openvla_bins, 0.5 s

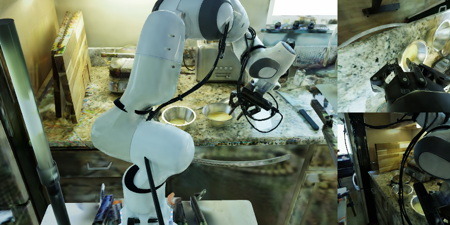R 269 9 1300, -40 67 63, -86 -51 -1, 34. Camera 804, 0 -82 -57

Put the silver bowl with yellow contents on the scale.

128 128 128 128 129 127 0
